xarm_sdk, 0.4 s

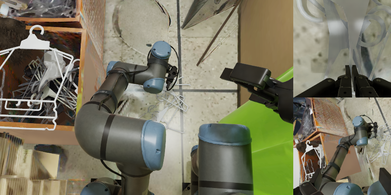R 255 -156 741, 46 48 -75, -22 -75 -62, 88. L 527 27 26, -6 14 -99, -95 29 10, 4. Camera 74 0 1211, 30 3 -95, 5 -100 -2
right.set_servo_cartesian([254.9, -156.1, 740.7, -140.3, -14.1, -27.4])
right.set_gripper_position(850)
left.set_servo_cartesian([526.7, 26.5, 25.6, 174.5, 6.5, -107.9])
left.set_gripper_position(44)

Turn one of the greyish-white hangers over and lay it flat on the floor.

right.set_servo_cartesian([254.9, -156.0, 740.6, -140.4, -14.1, -27.5])
left.set_servo_cartesian([528.4, 26.3, 64.9, 174.6, 6.6, -107.9])
left.set_gripper_position(0)
